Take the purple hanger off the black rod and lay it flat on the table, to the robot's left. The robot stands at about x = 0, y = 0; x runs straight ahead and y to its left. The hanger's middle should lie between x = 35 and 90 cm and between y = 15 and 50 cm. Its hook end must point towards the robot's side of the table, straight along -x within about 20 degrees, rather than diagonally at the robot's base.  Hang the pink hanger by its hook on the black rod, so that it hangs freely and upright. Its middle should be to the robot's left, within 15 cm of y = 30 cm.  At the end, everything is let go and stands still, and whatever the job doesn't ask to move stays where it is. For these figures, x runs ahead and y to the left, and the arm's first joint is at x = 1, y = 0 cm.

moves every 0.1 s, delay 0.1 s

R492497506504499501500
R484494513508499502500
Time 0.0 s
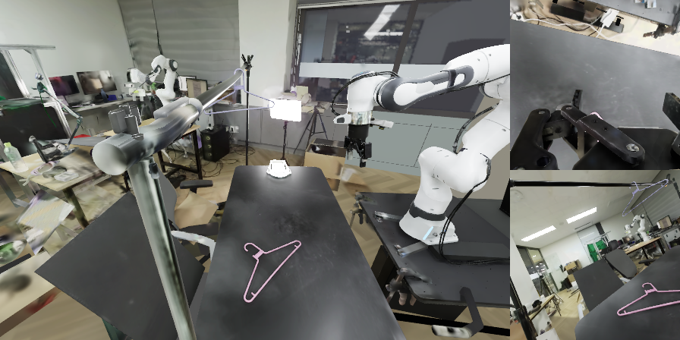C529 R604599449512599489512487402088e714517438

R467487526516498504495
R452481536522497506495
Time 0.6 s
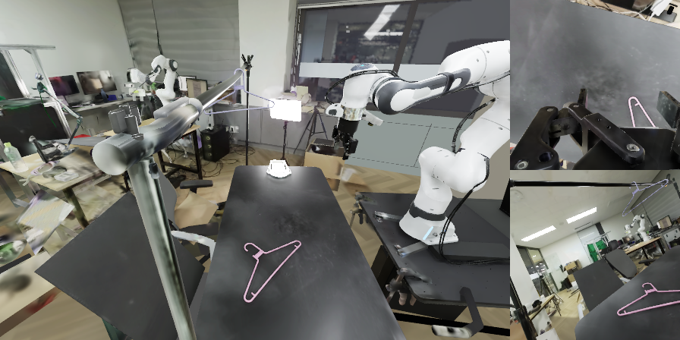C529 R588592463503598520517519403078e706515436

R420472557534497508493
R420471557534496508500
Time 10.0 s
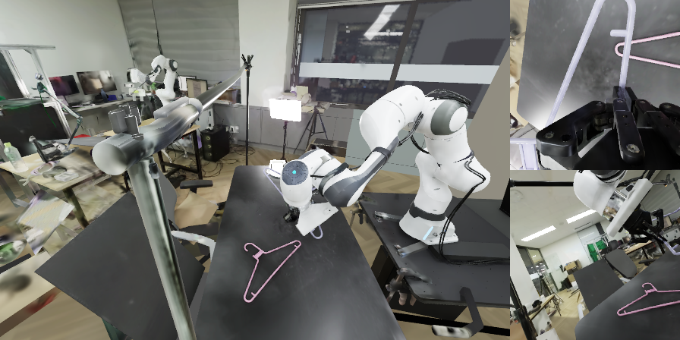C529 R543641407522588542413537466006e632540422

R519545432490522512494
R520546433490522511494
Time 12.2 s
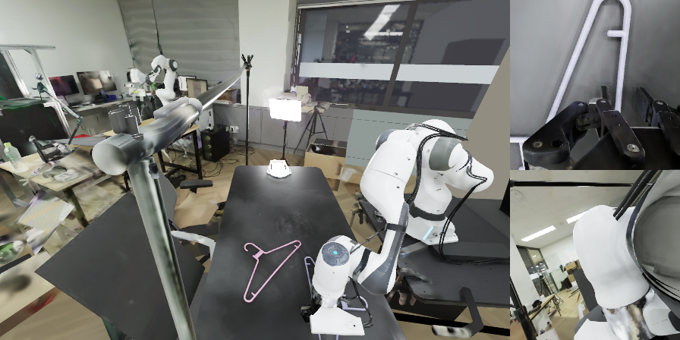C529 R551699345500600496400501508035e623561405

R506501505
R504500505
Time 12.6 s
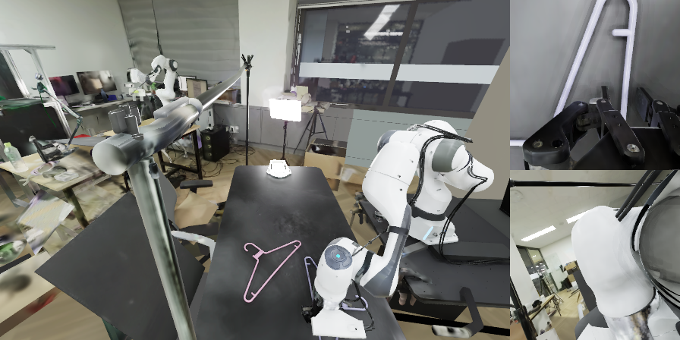C529 R552700345500600498400501509035e624561404

R501498504
R502498504
R502498503
R502498502
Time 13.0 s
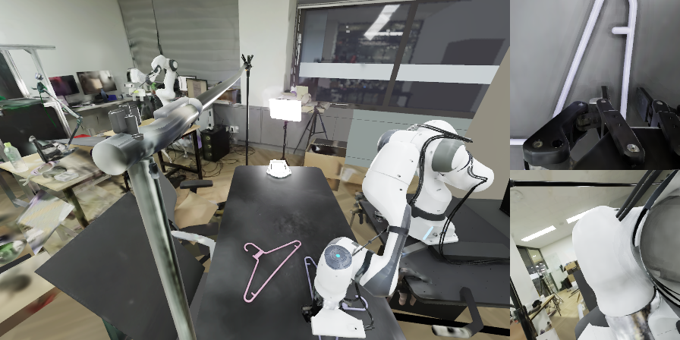C529 R552700346500600498400501509035e624561404

R501498501
R500498501
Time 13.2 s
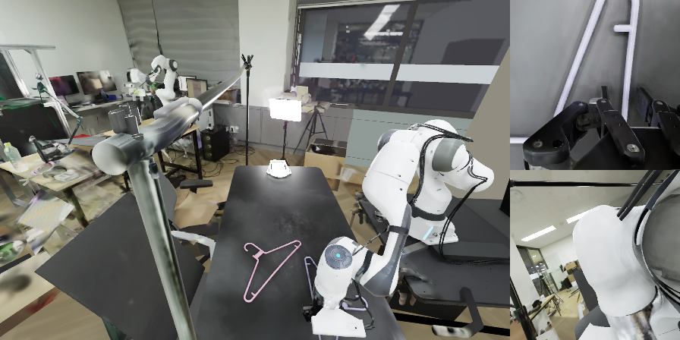C529 R552700346501600498400501509035e624561404

R499498500
R498498500
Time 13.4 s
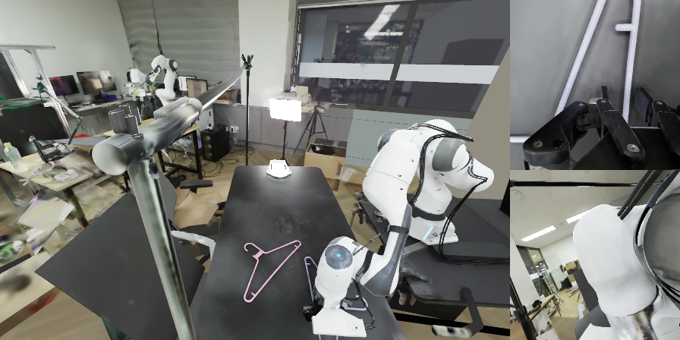C529 R553699346501600498400501509035e624560404

R499498500
R499499499
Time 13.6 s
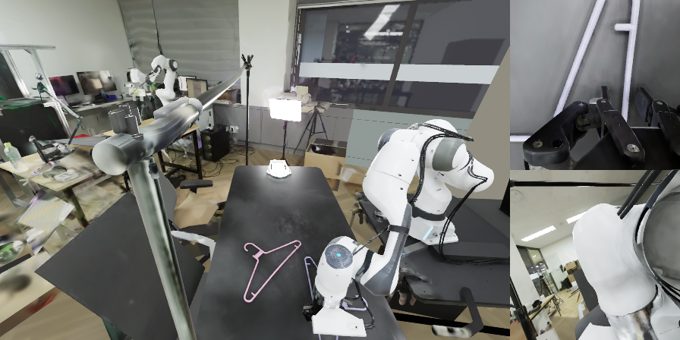C529 R552699346500600498400500508035e624560405

hold
hold
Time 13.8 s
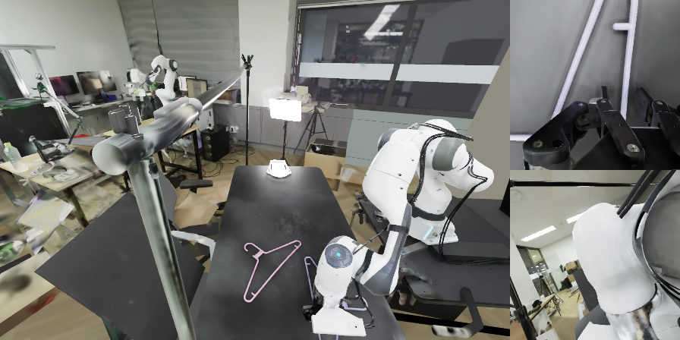C529 R552699346500600498400500508035e624560405

hold
R500488499
R500476499
R500461507500493499500
R501450515501486499500
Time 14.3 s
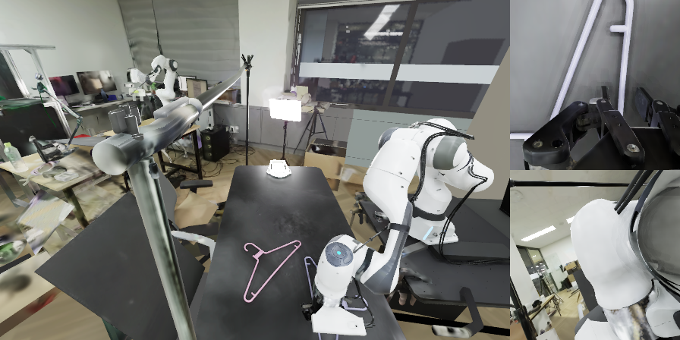C529 R551696346499600498400500508035e625558405

R500456529501474500500
R500467540501465500500
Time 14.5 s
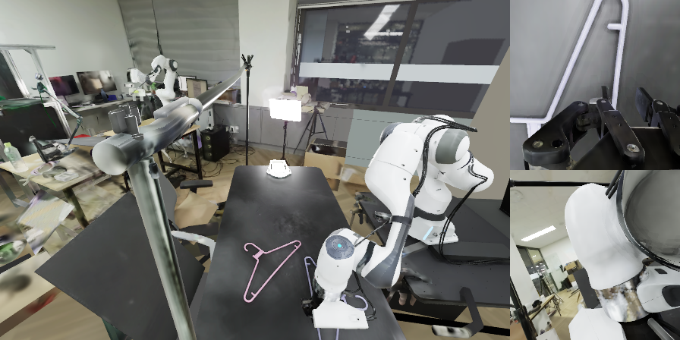C529 R550689347499600498400499501035e626554407

R501482549501459500500
R501494552501455500500
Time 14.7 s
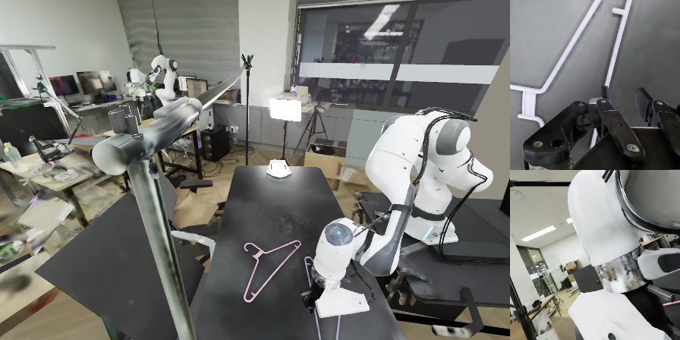C529 R549684353499600499401498484035e627550411

R500499552501452501500
R499500549500451502500
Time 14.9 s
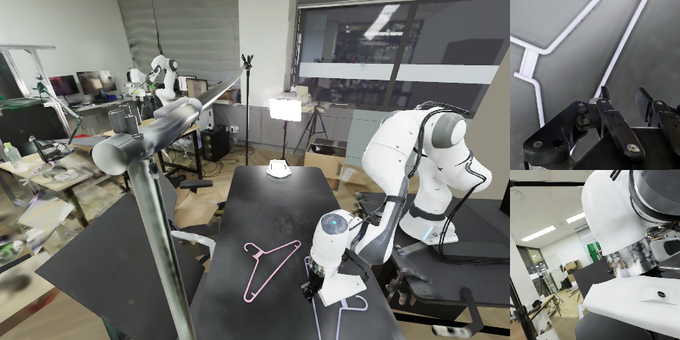C529 R549683362499600500407499462035e627547416

R498500546499451502500
R497499545499451502500
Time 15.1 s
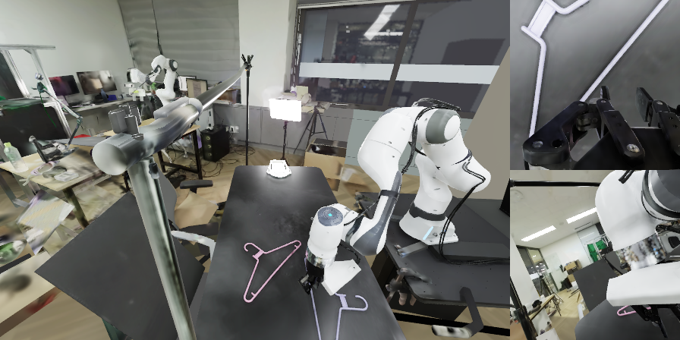C529 R549683370499600501419499441035e627546421

R496498545499451503500
R495498545499451503500
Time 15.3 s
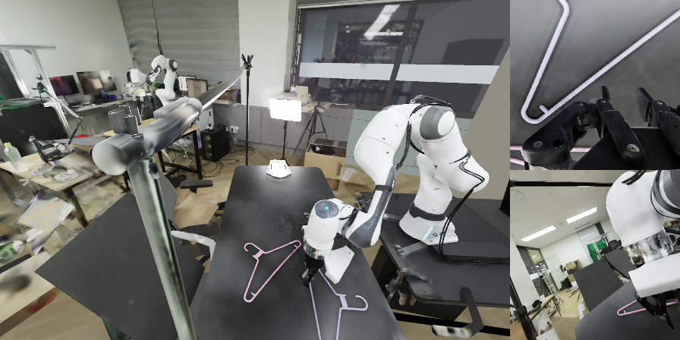C529 R548683378498600501436499423035e627544426

R495498546499451503500
R495498546499451503500
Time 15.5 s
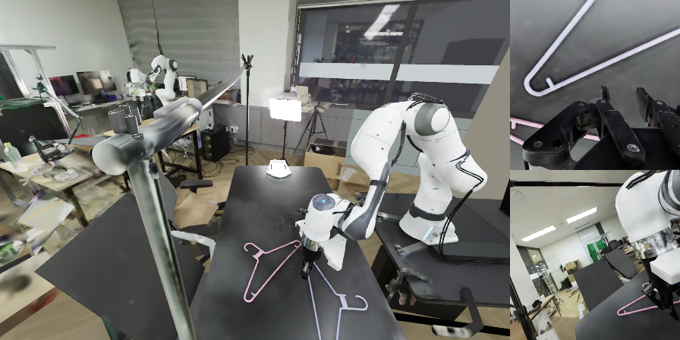C529 R547683385497600500456499410035e627543431

R494498546499451503500
R493498545499451503500
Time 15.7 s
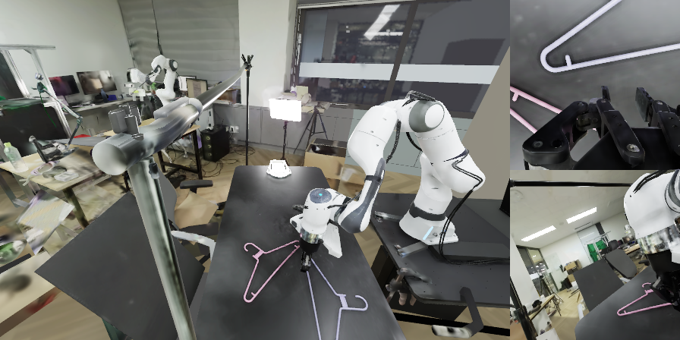C529 R546683393497600500479499402035e628543437

R493498545498451503500
R492498544498450503500
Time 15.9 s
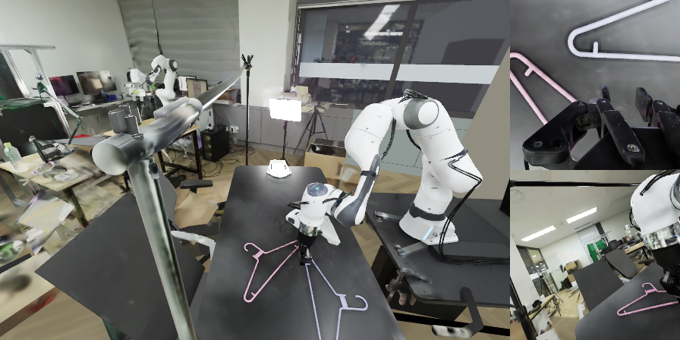C529 R546683401496600499504499400035e628542442

R491500543498451503500
R491502542498453503500
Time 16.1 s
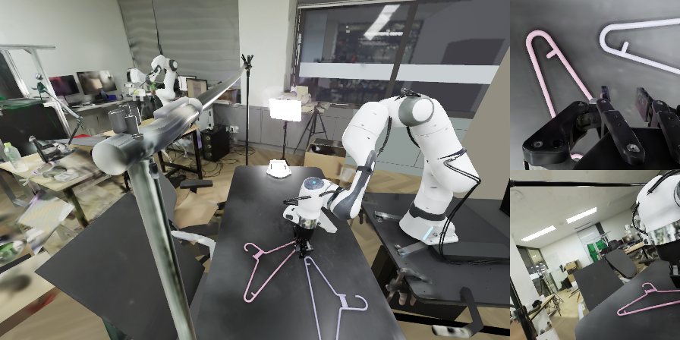C529 R545682409496600498528499404035e629542448

R491512536498458503500
R491522530498462503500
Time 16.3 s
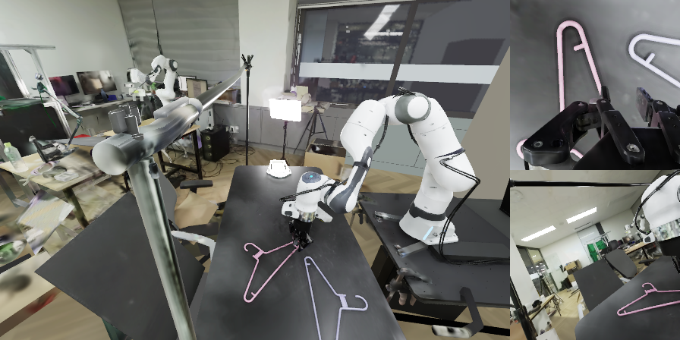C529 R544682416495600497550500413035e631542453

R492535517498472502500
R492543507497481502500
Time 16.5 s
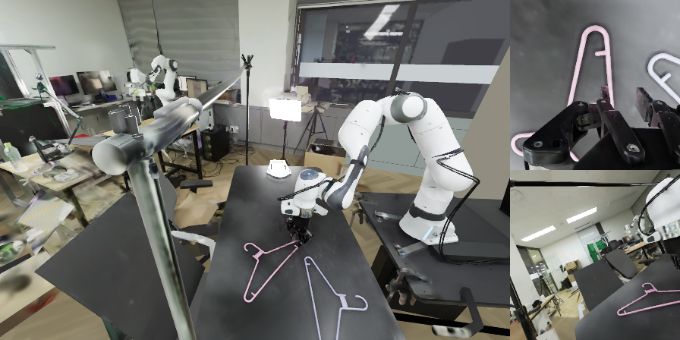C529 R545684422495600497564501423035e631543457

R490536498497489502500
R487525496497494502500
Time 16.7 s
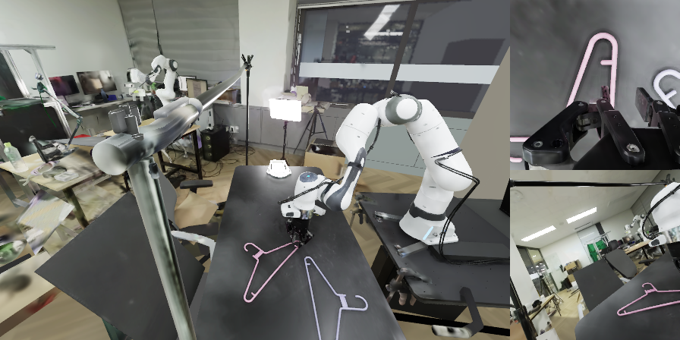C529 R546690424496600496572500430035e629547460

R485514496498497502500
R484507497499498502500
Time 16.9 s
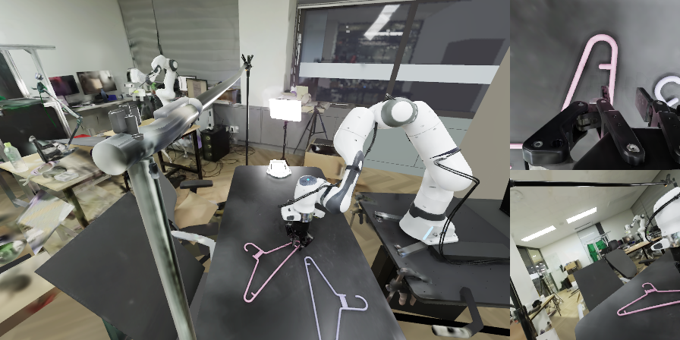C529 R546692423496600495572499431035e628549461

R485505498499498502500
R486505498499498502500
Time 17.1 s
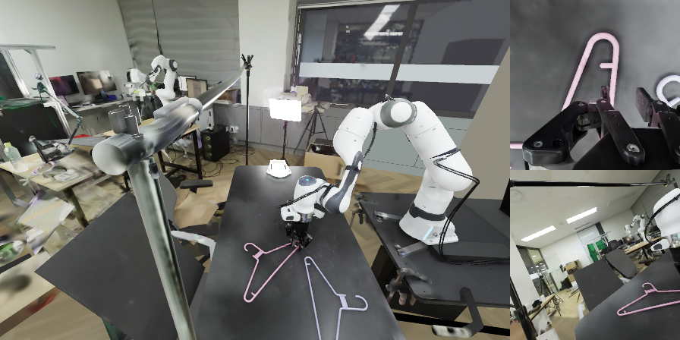C529 R545692423496600495573499431035e627549461

R489506498
R493506498
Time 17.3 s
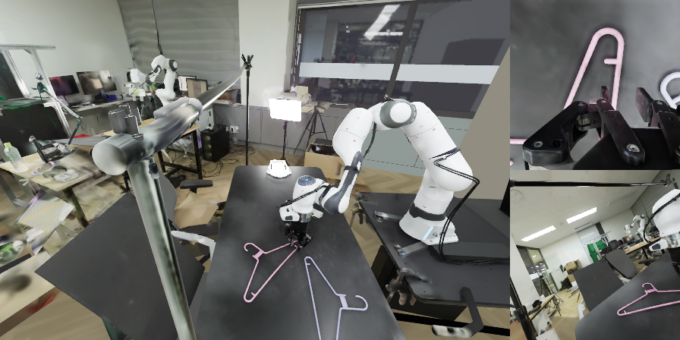C529 R544693423495600495573500432035e627550460

R496505499
R498502499
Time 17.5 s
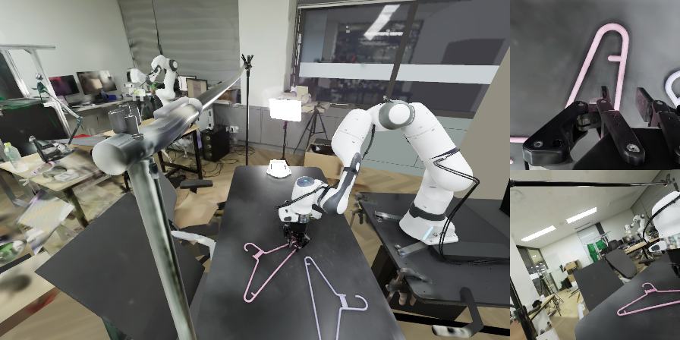C529 R542694423495600494574500433035e626551460

R500500500
hold
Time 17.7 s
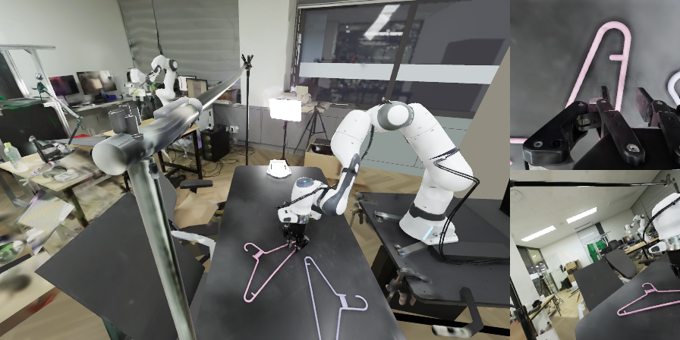C529 R542694423495600494574500433035e626552460

R501498500
R502498500
R502498500
R502498500
R502498500
R502498500
R502498500
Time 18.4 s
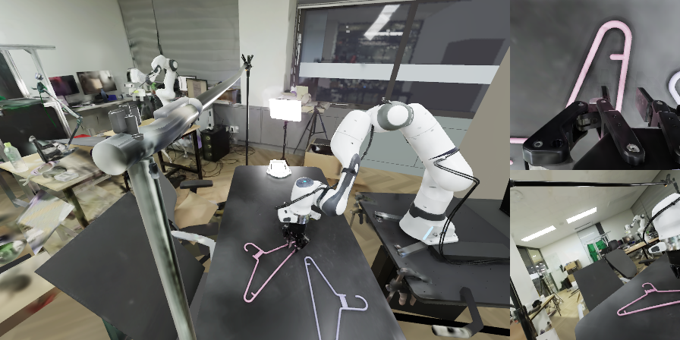C529 R542694423494600494574500432035e625552460

R502498500
R502498500
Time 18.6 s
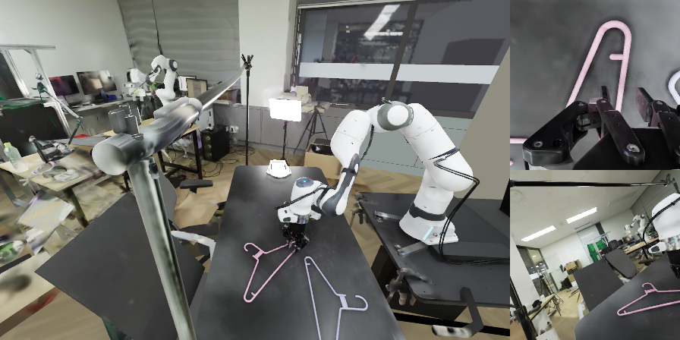C529 R542694423495600494574500432035e625552460

R502498501
R502498501
R502498500
R502499500
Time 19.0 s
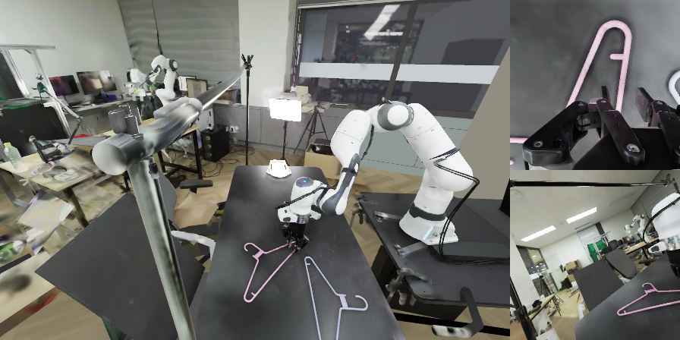C529 R542694423494600494574500432035e626552460

R502499500
hold
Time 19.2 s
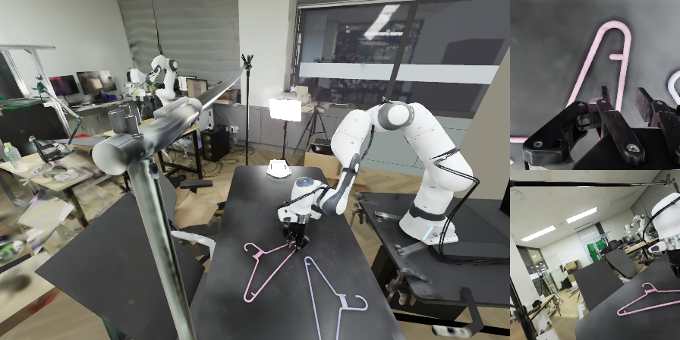C529 R542694423494600494574500432035e626551460

hold
hold
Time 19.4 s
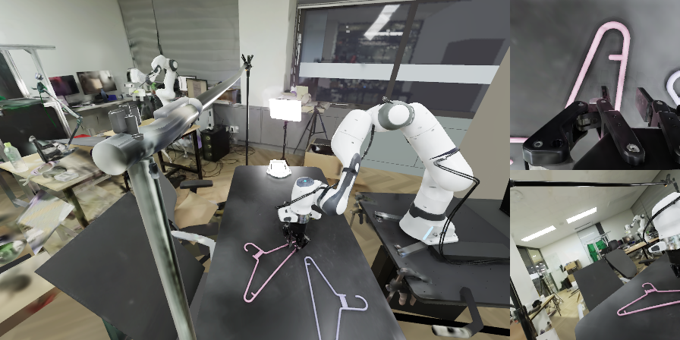C529 R542694423495600494574500432035e626551460

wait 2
R500504500
R500506499
R500508499
R499510498
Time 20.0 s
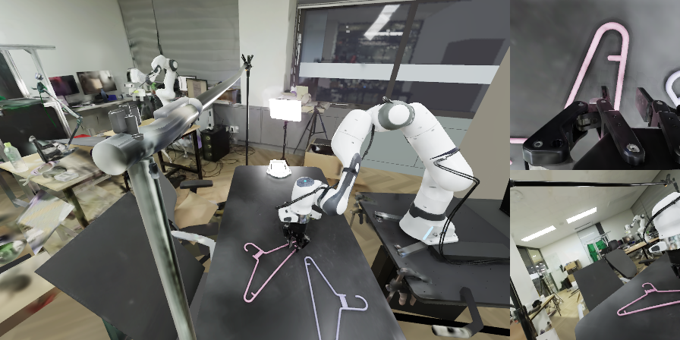C529 R543694423495600494574500432035e626551460

R498512498
R498513497
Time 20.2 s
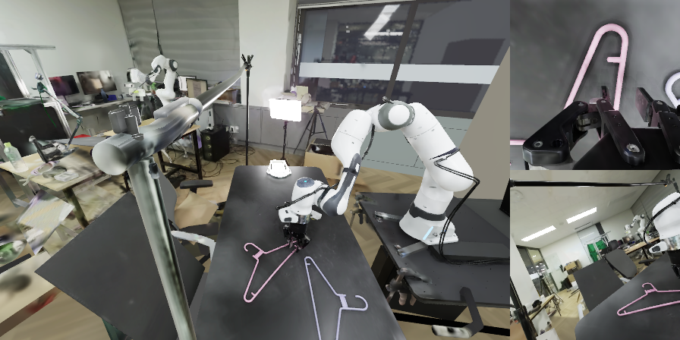C529 R543694423495600494574500433035e626551460

R497515497
R497516496
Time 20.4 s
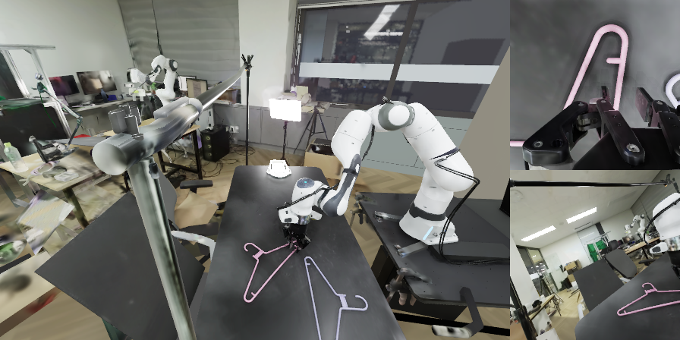C529 R543695423495600495574500433035e625551459

R497515496
R496515497
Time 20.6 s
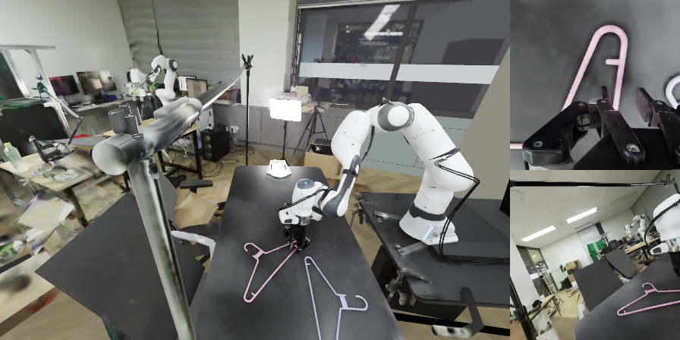C529 R544696423495600494574500433035e625552459

R495515498
R494515498
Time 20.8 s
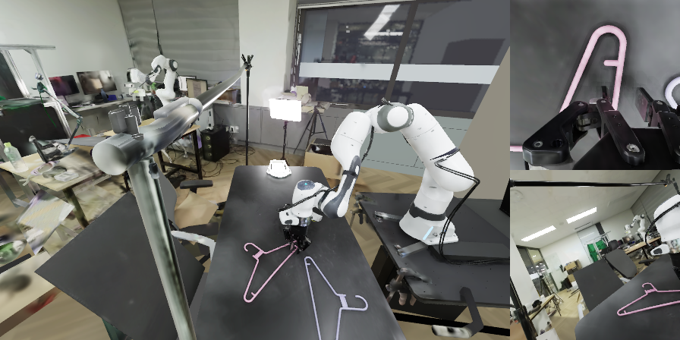C529 R544697422495600494574500433035e625552459

R494515498
R493516498
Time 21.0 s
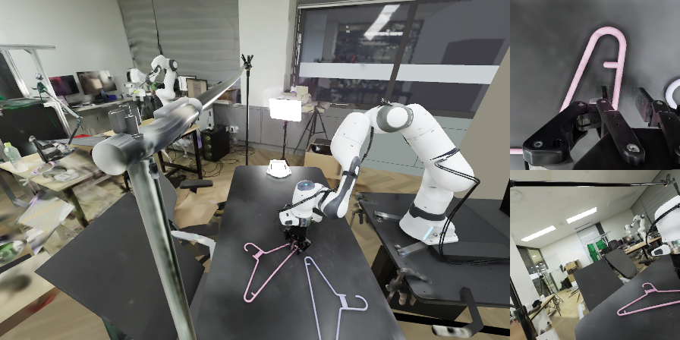C529 R544698422495600494574499433035e624553459

R492516498
R492516498
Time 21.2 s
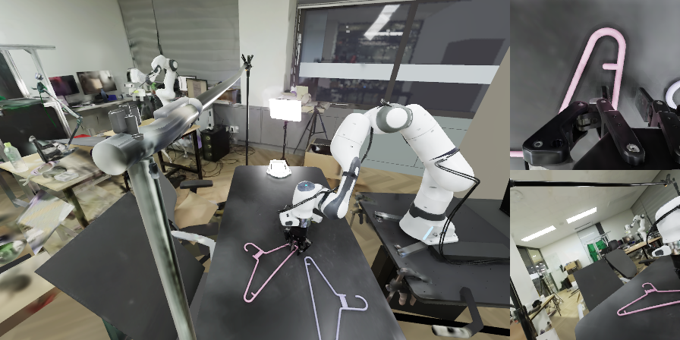C529 R545699422496600494574499433035e624553459

R491516498
R491516498
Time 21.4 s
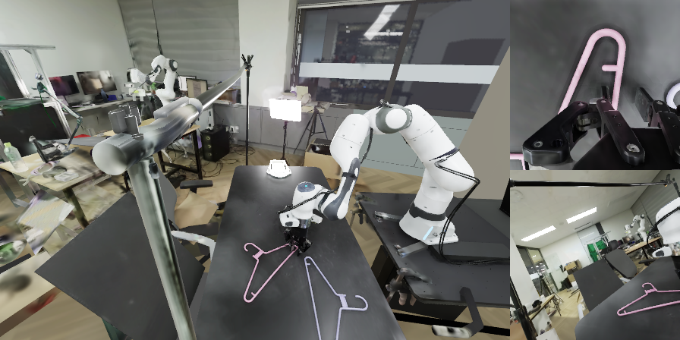C529 R545700422496600494574499433035e624554459

R491518498
R500500500500500500500
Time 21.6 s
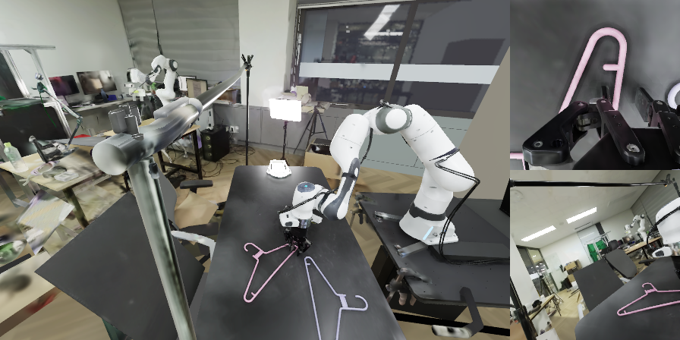C529 R544700422495600494574499433035e624554459

R500500500
hold
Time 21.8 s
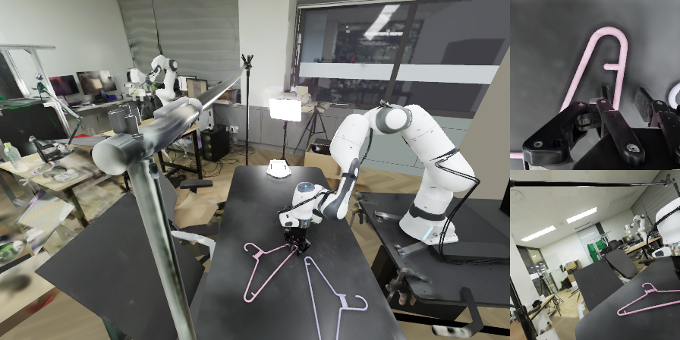C529 R544700422495600494574500433035e624554458

hold
R500500500500500500465
R500500500500500500465
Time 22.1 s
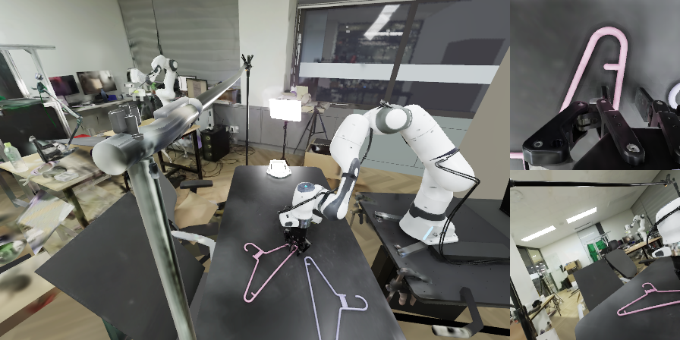C529 R544700422495600494574500433033e624554458

R501500500500500500469
R501501501500500500480
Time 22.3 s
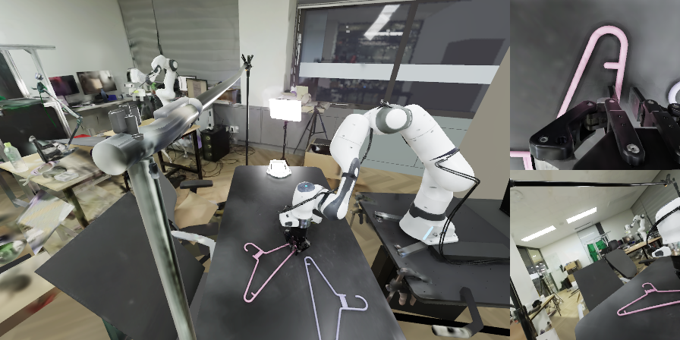C529 R544699422495600494574500433010e624554459

R501501501500500500489
R501501501500500500494
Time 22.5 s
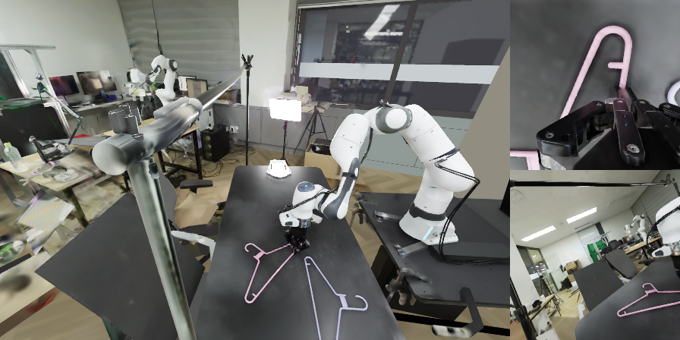C529 R544699422495600494574499433006e624554459

R500501500500500500494
R499501500500501500494
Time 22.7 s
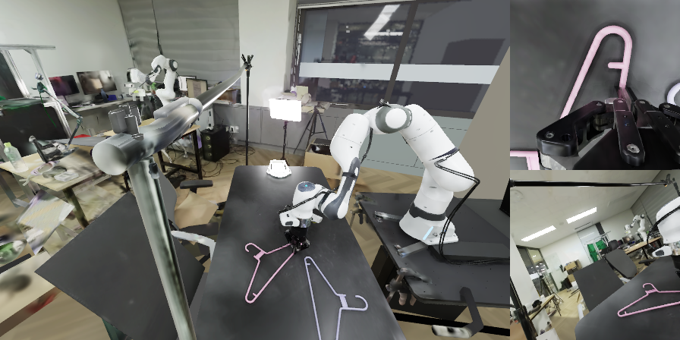C529 R544699423495600494575500433006e624553459

R499502499
R499502499
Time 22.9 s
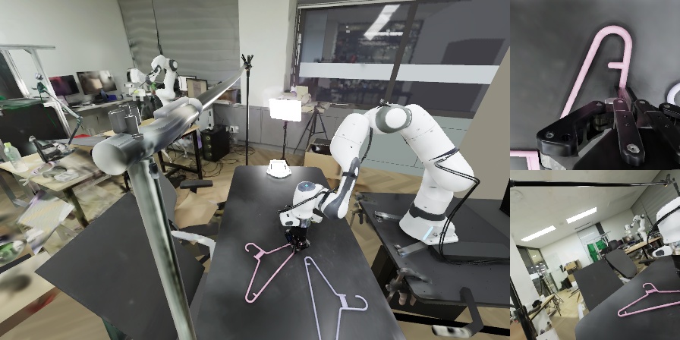C529 R544699423495600494574500433006e624553460

R499502499
R499502499
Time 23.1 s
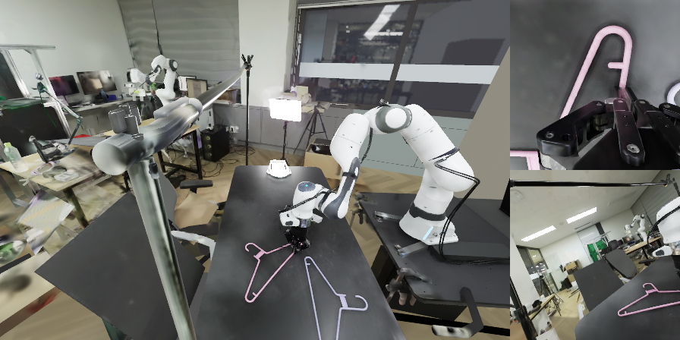C529 R545699423495600494574500433006e624554460

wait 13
R500489500
R500476500
R499454500503500501494
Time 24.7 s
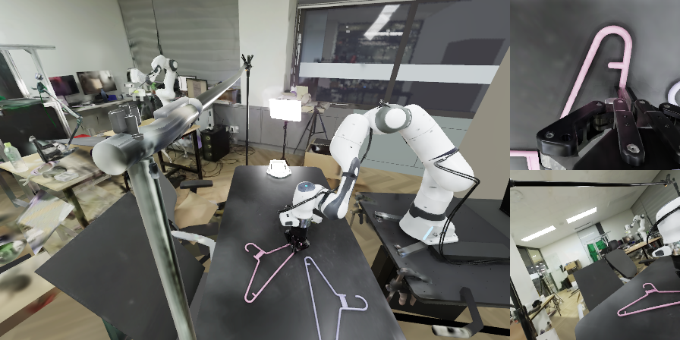C529 R544699422495600494574499433006e624553460

R500434501505501502494
R501415503510503505494
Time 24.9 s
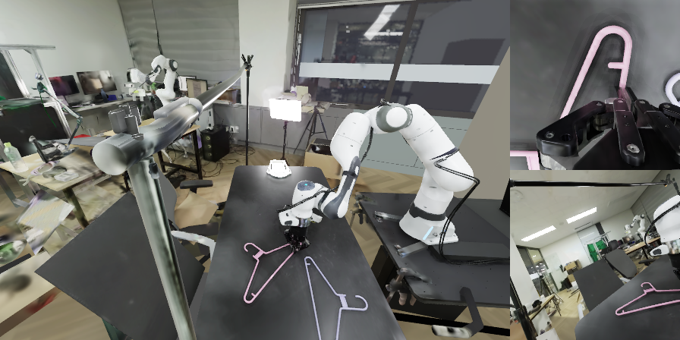C529 R542694421494600494574501433006e626551459

R505404504514505508494
R510399504520507511494
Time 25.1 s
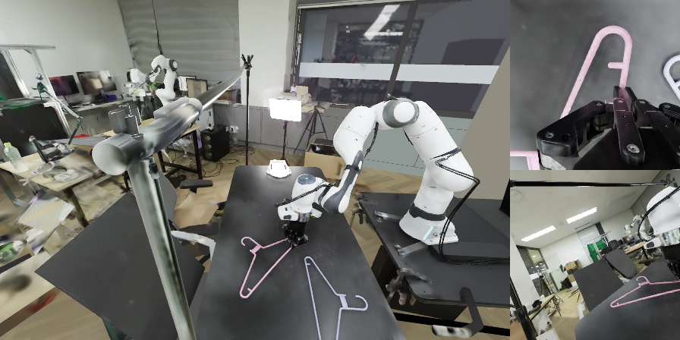C529 R539685420491600498574505432006e629546457

R513397503526508514494
R513395503530509517494
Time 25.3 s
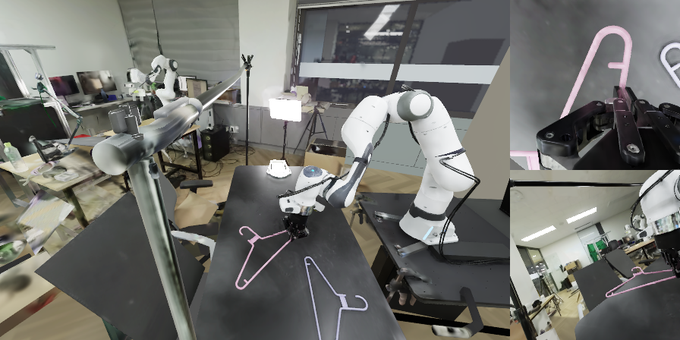C529 R538672420486599506571514431006e634538451

R511394505531509519494
R510395506531510520494
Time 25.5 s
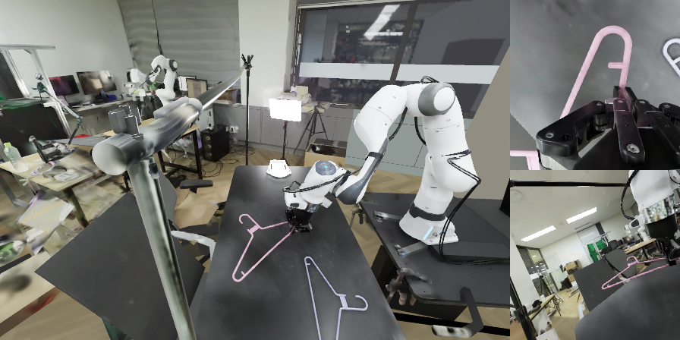C529 R538658418479595521567530432006e641530443

R508396508531510520494
R507399509530510520494
